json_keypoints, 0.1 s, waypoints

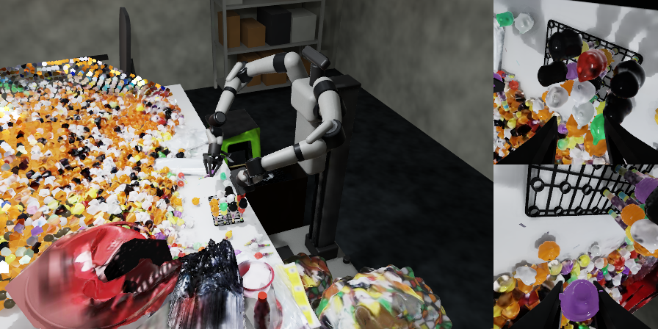R 459 -25 128, 37 52 -77, -19 86 48, 25. L 403 172 173, 6 -53 -85, -11 84 -53, 38. Camera 868 1480 1242, -30 -77 -56, -93 36 0
{"right": {"points": [414.7, -87.4, 220.6, 463.0, -44.4, 117.0, 454.4, -6.2, 138.6]}, "left": {"points": [396.7, 235.4, 274.4, 400.2, 196.9, 157.1, 406.7, 147.7, 188.0]}}

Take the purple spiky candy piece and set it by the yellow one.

{"right": {"points": [400.1, -84.8, 221.8, 445.6, -25.8, 127.3, 442.4, -9.3, 138.1]}, "left": {"points": [404.1, 216.3, 276.8, 406.8, 168.8, 162.4, 413.1, 120.0, 199.3]}}
